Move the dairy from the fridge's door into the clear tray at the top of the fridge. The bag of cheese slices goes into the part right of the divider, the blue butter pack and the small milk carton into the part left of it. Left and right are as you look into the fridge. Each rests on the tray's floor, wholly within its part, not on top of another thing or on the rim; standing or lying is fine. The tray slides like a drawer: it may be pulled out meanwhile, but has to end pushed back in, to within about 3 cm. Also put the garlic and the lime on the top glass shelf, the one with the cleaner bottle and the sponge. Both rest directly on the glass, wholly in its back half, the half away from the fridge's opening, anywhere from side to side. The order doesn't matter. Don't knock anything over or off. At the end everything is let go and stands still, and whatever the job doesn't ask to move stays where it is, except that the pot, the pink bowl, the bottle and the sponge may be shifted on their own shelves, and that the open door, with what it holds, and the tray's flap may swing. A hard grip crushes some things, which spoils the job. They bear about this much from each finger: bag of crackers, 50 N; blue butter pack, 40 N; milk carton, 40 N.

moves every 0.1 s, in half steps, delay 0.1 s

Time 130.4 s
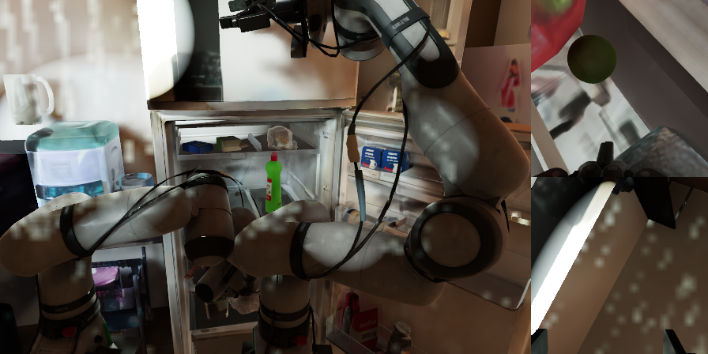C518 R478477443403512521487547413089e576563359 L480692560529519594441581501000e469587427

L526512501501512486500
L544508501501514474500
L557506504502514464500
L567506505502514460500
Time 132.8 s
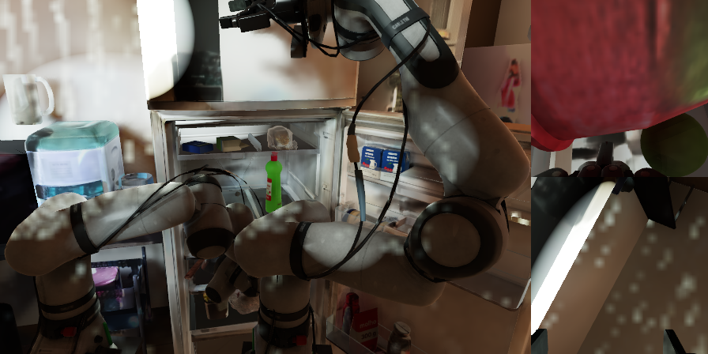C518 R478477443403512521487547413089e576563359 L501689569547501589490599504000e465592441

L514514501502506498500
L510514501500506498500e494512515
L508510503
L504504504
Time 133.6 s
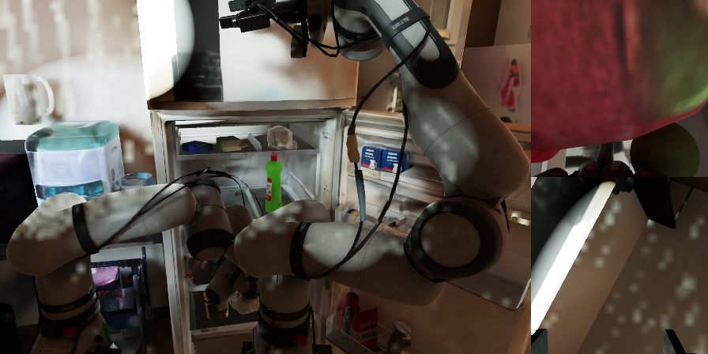C518 R478477443403512521487547413089e576563359 L503691570549500587491599505000e465594443

L500498496
L498498496
L498496498
L498496498
L498496498
L498496498
L498496498
L498496498
L498496498
L498496498
L500496498
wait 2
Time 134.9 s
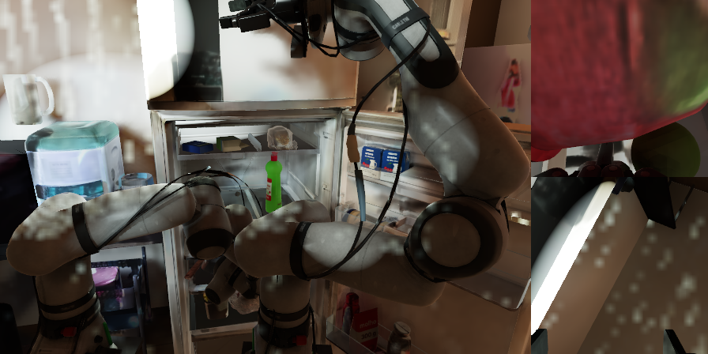C518 R478477443403512521487547413089e576563359 L502691570549500587491599505000e465593443

hold
hold
hold
hold
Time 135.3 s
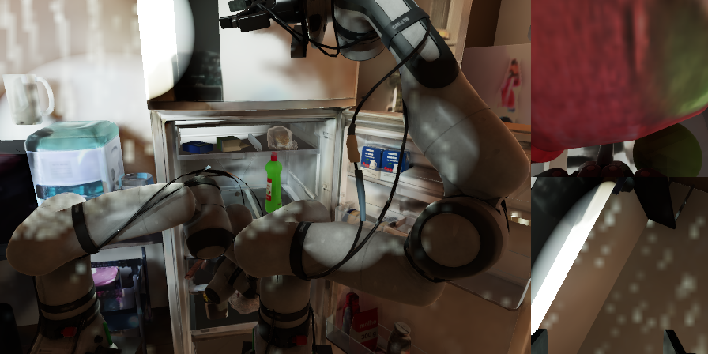C518 R478477443403512521487547413089e576563359 L503690570549501587491599505000e465593442

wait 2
L504508504492500497500
L507512505483498496500
L507514505483498496500
L503516508482496500500
L499520510484496502500
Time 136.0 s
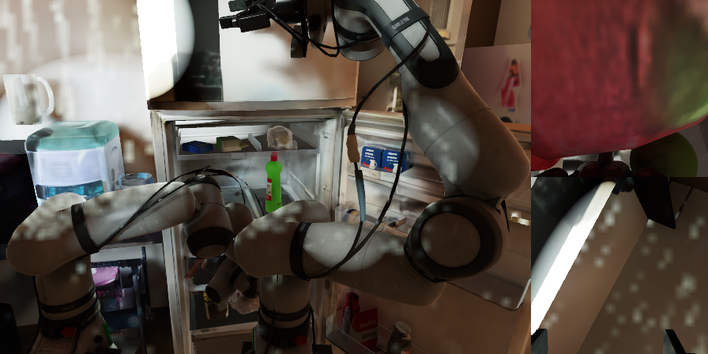C518 R478477443403512521487547413089e576563359 L504691569550504586491600500000e465592442

L495524511484496504500
L493526511484496504500
L493522513486496501500
L495516513490496499500
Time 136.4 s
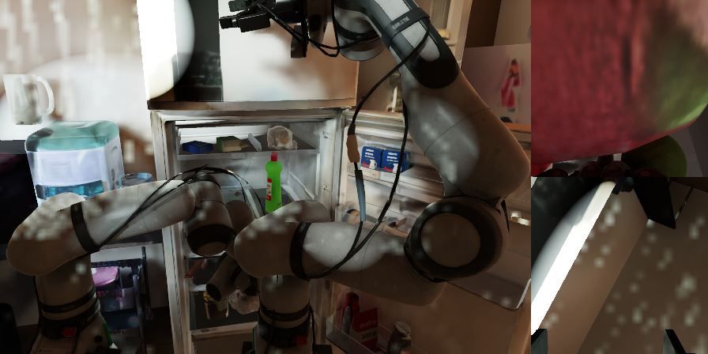C518 R478477443403512521487547413089e576563359 L504693569550509586489599496000e465591443

L495514513490496499500e497504506
L497514512492496499500
L497514512492498499500
L497512512494498501500
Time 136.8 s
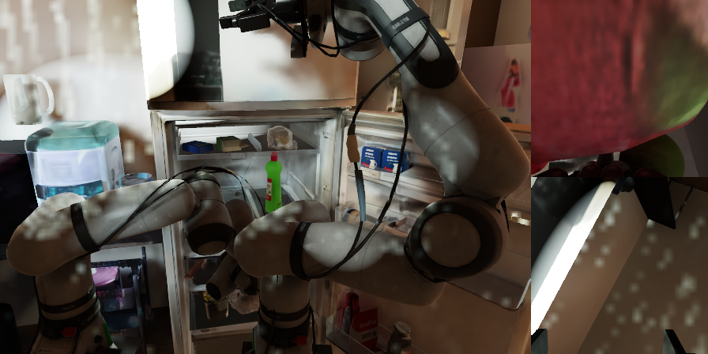C518 R478477443403512521487547413089e576563359 L504693569550510586490599495000e465590443

L499512510
L499510508
L499510506
L498510504
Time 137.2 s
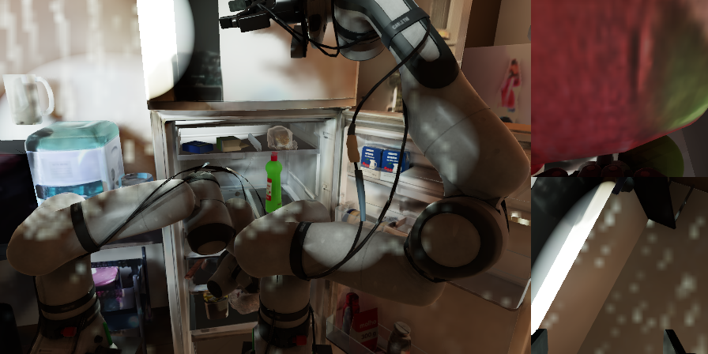C518 R478477443403512521487547413089e576563359 L504694570549512587490599492000e465590443

L498510502
L498510500
L498510498
L498508498
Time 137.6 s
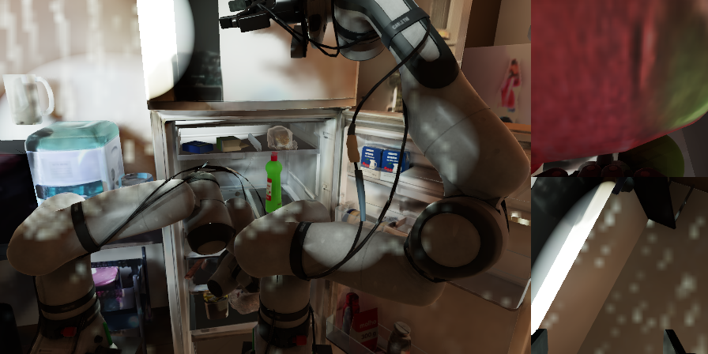C518 R478477443403512521487547413089e576563359 L504694570549512587490599492000e464591443

L498508498
L498508498
L491510491498500500500
L486510481496500502500
L479510474
L472510467494500505500
L468510461494500505500
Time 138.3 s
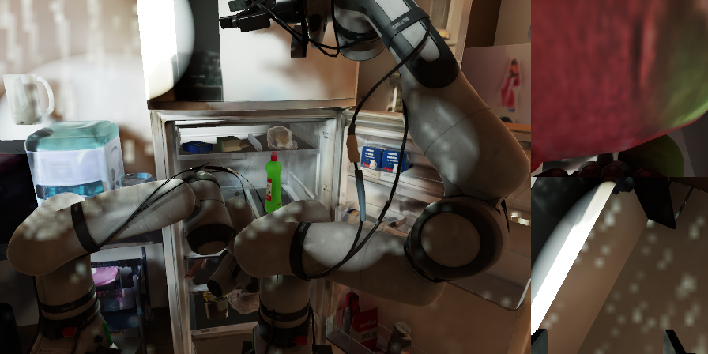C518 R478477443403512521487547413089e576563359 L504694570549512586490599492000e465591443

L463510456494500505500
L461508452e514486460
L460506450e516486458
L460506448
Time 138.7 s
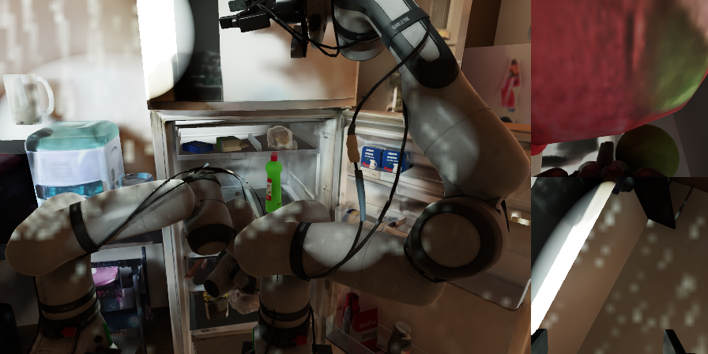C518 R478477443403512521487547413089e576563359 L501694568549514586489599490000e465590441

L466506447
L473504455
L480500464
L487496473
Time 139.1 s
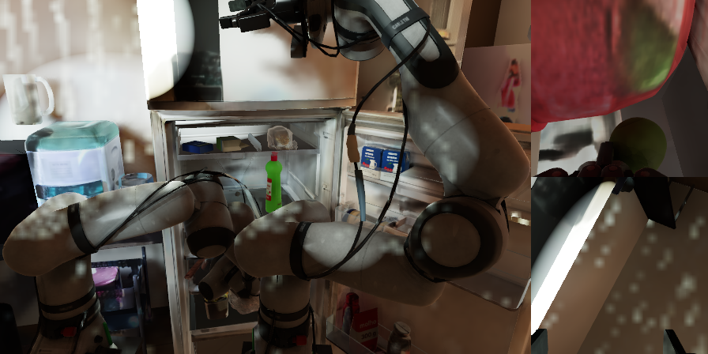C518 R478477443403512521487547413089e576563359 L497696564549516586488599489000e467589438

L491494475
L491494477
L491486475508500499500
L491478475514500499500
L491472475522500498500
